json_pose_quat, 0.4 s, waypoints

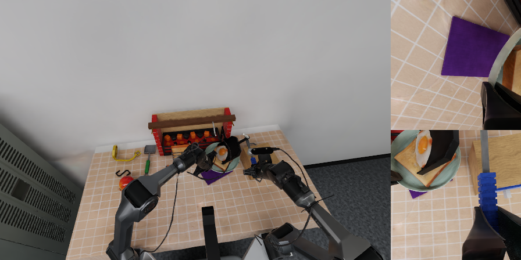R 238 -255 226, 53 -1 -85, 0 -100 1, 18. L 332 -70 119, 23 -31 -92, 56 -73 38, 3. Camera -121 14 939, 65 -4 -76, -10 -99 -3
{"right": {"position": [0.238, -0.255, 0.226], "rotation": [0.007, 0.961, 0.000, 0.276], "gripper": 0.018}, "left": {"position": [0.332, -0.070, 0.119], "rotation": [0.186, 0.928, 0.316, 0.061], "gripper": 0.003}}

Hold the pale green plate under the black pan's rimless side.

{"right": {"position": [0.238, -0.254, 0.227], "rotation": [0.006, 0.961, 0.000, 0.276], "gripper": 0.000}, "left": {"position": [0.332, -0.063, 0.118], "rotation": [0.185, 0.928, 0.317, 0.061], "gripper": 0.000}}
